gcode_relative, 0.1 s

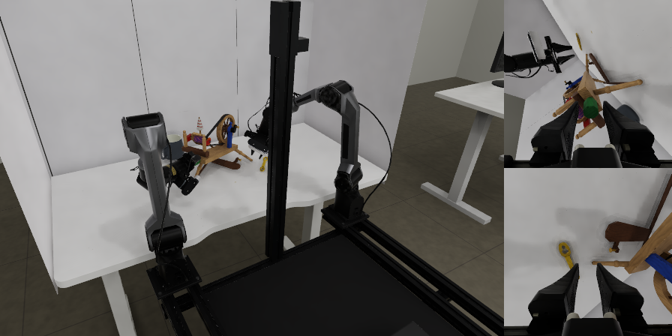R 364 -155 65, 38 10 -92, 68 65 35, 28. L 342 112 104, 57 -80 -18, 38 45 -81, 41. Camera -711 420 705, 77 -40 -50, -46 -89 0

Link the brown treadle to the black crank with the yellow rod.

T1 G91 G1 X1.1 Y-8.9 Z-0.8 A-5.5 B1.6 C1.3 S27.5
T2 G91 G1 X0.0 Y0.0 Z0.0 A0.0 B0.0 C0.0 S41.6
